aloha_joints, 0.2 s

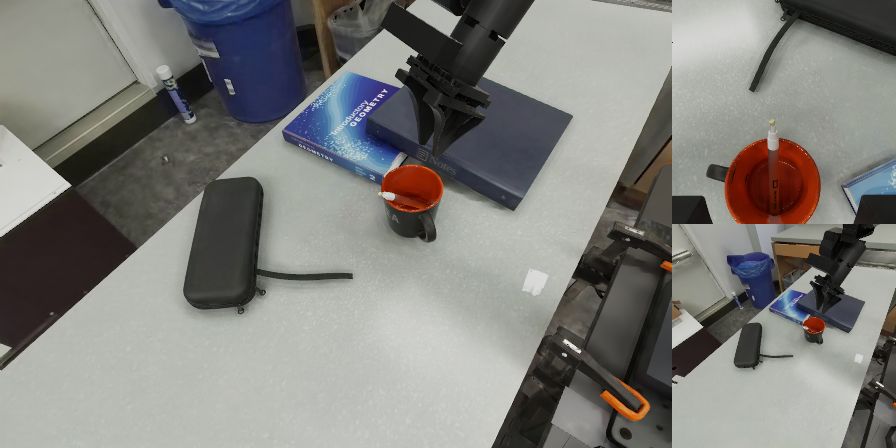R joints -18 114 90 -62 -39 -83, 391 -52 136, 25 58 -78, 92 -40 0, 28. Camera 221 309 518, 43 -39 -81, -79 -60 -13
[-0.317, 1.984, 1.576, -1.084, -0.680, -1.444, 0.37]

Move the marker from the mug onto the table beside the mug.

[-0.315, 1.999, 1.573, -1.099, -0.689, -1.453, 0.37]
